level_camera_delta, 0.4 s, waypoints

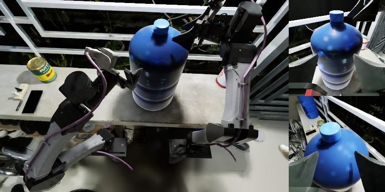R 140 367 479, -86 4 51, 51 9 86, 86. L -44 403 355, 59 -14 79, 80 0 -60, 87. Camera 870, 1 87 49, 100 -2 0

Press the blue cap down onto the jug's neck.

R507481480509499499501 L500500500500500500501
